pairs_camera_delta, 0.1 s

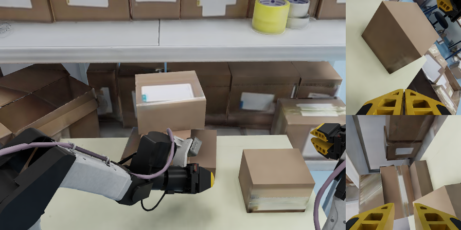R 381 57 855, -62 -21 75, 21 88 42, 18. L 90 159 787, 86 13 49, 51 -18 -84, 0. Camera 740, 0 -80 -60

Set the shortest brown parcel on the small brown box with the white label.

R: position x=+9 y=+25 z=+11 rotation rx=-1.1 ry=-1.4 rz=+3.7 grip=+1 | L: position x=+27 y=-7 z=+22 rotation rx=+8.4 ry=-1.6 rz=+2.7
